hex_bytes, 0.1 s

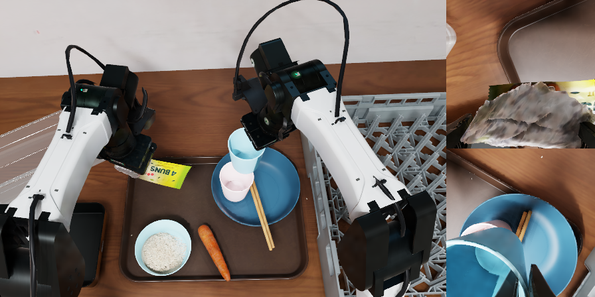R 59 688 419, -22 95 21, 86 9 50, 7. L -208 726 389, -4 99 14, 94 9 -34, 64. Camera 879, -2 87 50, 100 2 0

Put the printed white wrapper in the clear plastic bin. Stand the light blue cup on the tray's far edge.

85375B8368137F87C5F7F7ED7517E581780276D543
